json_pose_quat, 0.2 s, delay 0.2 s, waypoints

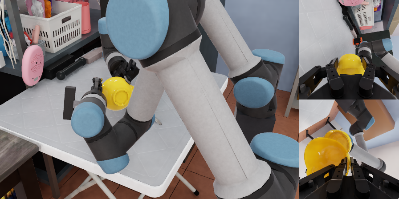R 453 -37 194, -52 85 8, -60 -43 67, 8. L 524 43 179, 32 -89 -33, -3 -36 93, 57. Camera 142 813 704, 22 -81 -54, -96 -26 1
{"right": {"position": [0.453, -0.037, 0.194], "rotation": [0.104, -0.433, 0.524, 0.726], "gripper": 0.008}, "left": {"position": [0.524, 0.043, 0.179], "rotation": [0.561, 0.811, 0.079, 0.144], "gripper": 0.057}}

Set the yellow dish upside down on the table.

{"right": {"rotation": [0.106, -0.439, 0.524, 0.722], "gripper": 0.044}, "left": {"position": [0.524, 0.043, 0.178], "rotation": [0.560, 0.812, 0.079, 0.145], "gripper": 0.018}}
